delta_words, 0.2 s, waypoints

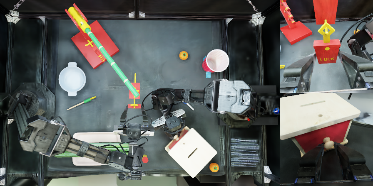R 179 953 -133, 39 37 -84, -91 0 -42, 22. L -3 842 -6, 5 37 93, 100 -3 -4, 49. Camera 1005, 2 100 6, 100 -2 0

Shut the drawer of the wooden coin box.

R right 7 up 1 near 6 ccw 1 tipleft 1 close 22 L left 1 down 8 near 3 tipaway 1 tipleft 1 close 38
